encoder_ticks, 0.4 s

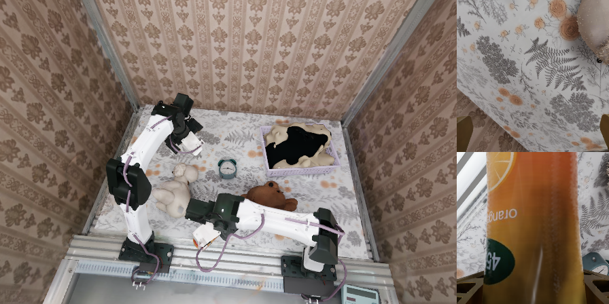R joints 80 101 95 -78 12 -58, 97 26 179, 21 5 -98, 66 73 18, 51. L joints -14 110 108 -71 0 114, 417 200 194, 27 -7 -96, -74 62 -26, 97. Camera -115 -4 962, 54 3 -84, 9 -100 1
2956,3200,3123,1164,2185,1390,51,1890,3294,3281,1239,2047,3346,97

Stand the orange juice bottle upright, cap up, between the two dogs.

2928,3319,3248,1079,2409,1249,11,1890,3294,3281,1239,2047,3346,98
